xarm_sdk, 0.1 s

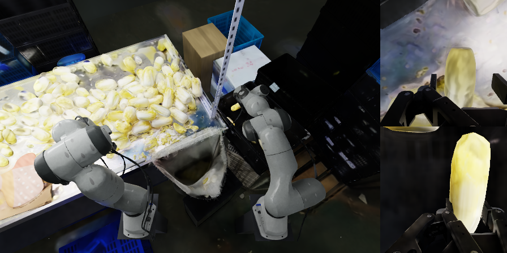R 779 -308 -89, 33 23 -92, 76 50 40, 39. L 323 591 63, -1 0 -100, 4 100 0, 75. Camera -174 44 1228, 50 3 -87, 1 -100 -3
right.set_servo_cartesian([778.7, -307.6, -89.1, 156.4, -0.7, 123.7])
right.set_gripper_position(380)
left.set_servo_cartesian([323.2, 590.5, 62.9, -179.8, -0.3, 177.5])
left.set_gripper_position(724)

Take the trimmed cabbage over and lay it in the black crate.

right.set_servo_cartesian([781.6, -308.4, -122.5, 156.0, -0.4, 123.7])
right.set_gripper_position(1)
left.set_servo_cartesian([322.2, 589.8, 48.5, -179.8, -0.2, 177.5])
left.set_gripper_position(717)
